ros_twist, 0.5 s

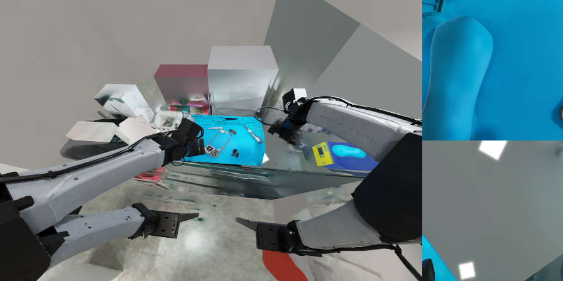R 384 -277 75, 24 -20 -95, -58 -81 2, 72. L 303 145 63, 49 7 -87, 19 -98 3, 98. Camera 58 1 550, 51 8 -86, 9 -100 -4

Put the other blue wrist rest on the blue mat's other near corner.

right_twist: {linear: {x: -0.049, y: -0.194, z: 0.041}, angular: {x: -0.08, y: 0.00, z: -0.82}}
right_gripper: {position: 0.072}
left_twist: {linear: {x: -0.084, y: -0.020, z: 0.077}, angular: {x: 0.08, y: -0.12, z: -0.22}}
left_gripper: {position: 0.098}
